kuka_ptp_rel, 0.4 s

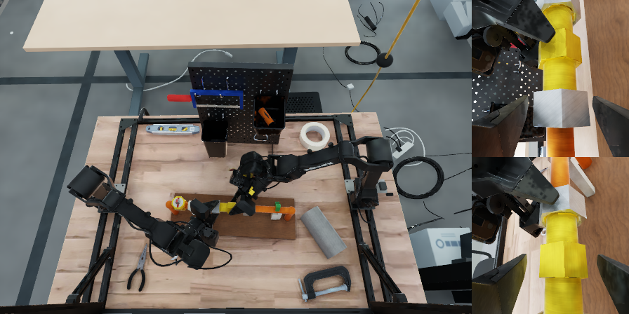R joints -6 103 59 2 -31 28, -46 4 114, -45 68 -58, 76 -5 -64, 63. L joints -30 110 57 -6 -71 20, -48 61 113, 72 -63 -29, -35 3 -94, 57. Camera -314 -31 1029, 45 2 -89, 0 -100 -3

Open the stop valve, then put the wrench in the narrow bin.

R: PTP_REL {A1 -2.65, A2 -1.67, A3 2.95, A4 -5.70, A5 -1.95, A6 -2.12}
R: GRIP(63.9)
L: PTP_REL {A1 -3.43, A2 1.92, A3 6.77, A4 -14.09, A5 -1.51, A6 -9.70}
L: GRIP(58.2)
